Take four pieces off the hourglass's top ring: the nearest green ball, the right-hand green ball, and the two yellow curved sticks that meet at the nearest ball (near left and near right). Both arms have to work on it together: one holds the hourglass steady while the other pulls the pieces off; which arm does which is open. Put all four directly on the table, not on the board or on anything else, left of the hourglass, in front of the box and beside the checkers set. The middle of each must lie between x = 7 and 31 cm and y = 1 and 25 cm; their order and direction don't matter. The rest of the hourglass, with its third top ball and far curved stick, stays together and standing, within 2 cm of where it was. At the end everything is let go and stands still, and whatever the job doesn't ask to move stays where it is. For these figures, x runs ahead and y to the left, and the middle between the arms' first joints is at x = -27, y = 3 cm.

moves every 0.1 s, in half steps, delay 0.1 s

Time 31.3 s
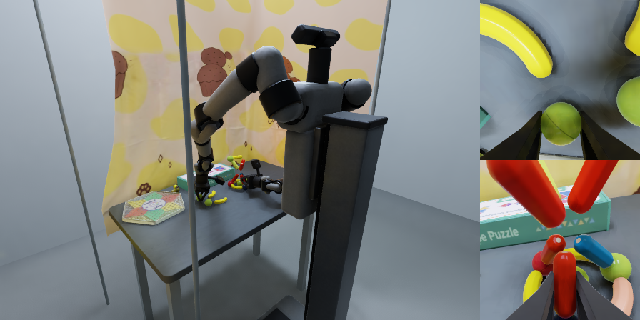C520 R500635557428518567570516570017e595591477 L450646522487599509531512406033e473534456

L505498507
L503498505
L503500505
L505500507
L503498505
L503498503
hold
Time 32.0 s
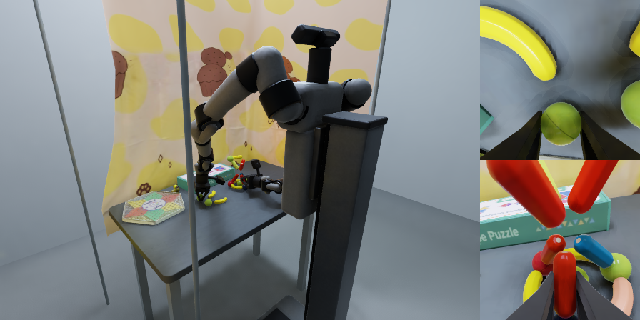C520 R500635557428518567570516570017e595591477 L450646523487599509531513406033e473535456

hold
R500500500500500500529 L500500500501500498533
R500500500500500500529 L500498500500500500533
R500500500500500500524 L498498499500500500529
R500500500500500500506e490506478 L498500499500500500509
R513494488e504506461 L500486497
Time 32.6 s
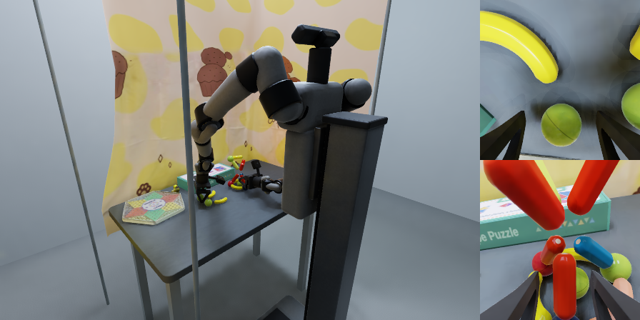C520 R500635557428518567569515570044e597591475 L450646523488599510530513406064e473533456

R528492474 L500468500
R546488455 L492440503
R565488445 L480424499
R559494453e551488441 L477420496
R545502465e531490448 L477424499
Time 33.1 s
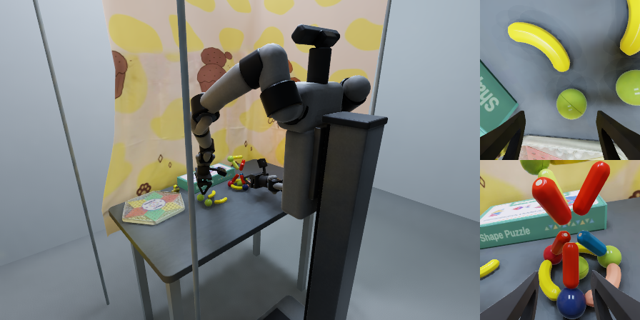C520 R510630547428517567569517570045e604590466 L452632526489599512529515405064e470526454

R521500481 L481442497
R506498492 L485460495
L491482492
L493496489
L496502489
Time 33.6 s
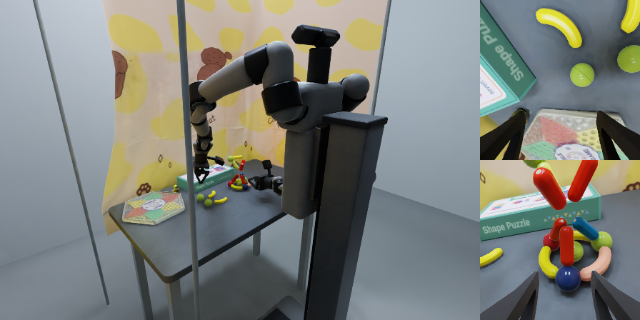C520 R512630544428518568570518569045e607589461 L450623527488598512529515406064e469518452

L496504489
L496504489
L496502489
L497502492
hold
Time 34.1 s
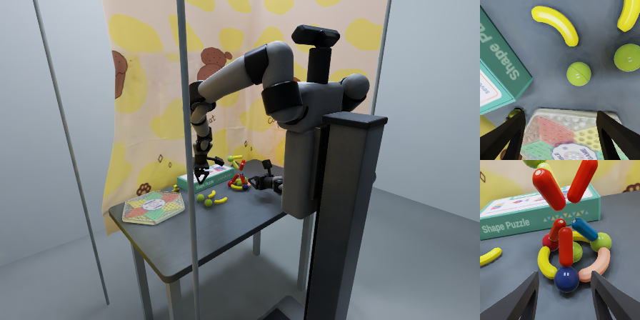C520 R512630545428518567570516570045e607589461 L449623526488599511530514406064e469518452

hold
hold
hold
hold
hold
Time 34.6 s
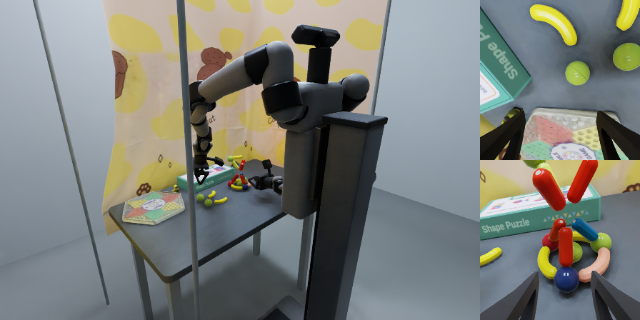C520 R512630545428518567570516570045e607589461 L449623526488599511530514406064e469518451

hold
hold
hold
hold
hold
